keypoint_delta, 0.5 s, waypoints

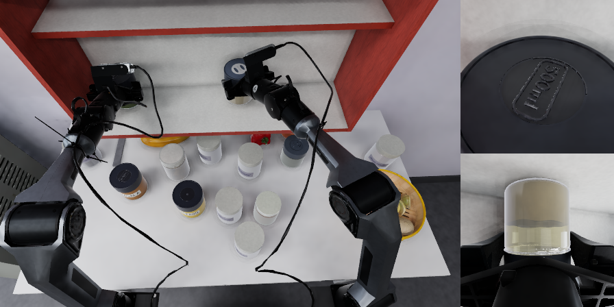R 18 542 577, -42 44 80, -88 1 -47, 87. L -323 551 558, -7 44 89, 100 0 7, 84. Camera 803, -1 86 51, 100 1 0

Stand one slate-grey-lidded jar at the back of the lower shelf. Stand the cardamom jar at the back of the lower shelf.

R498500498460500480532497515 L501500500460499498540500504
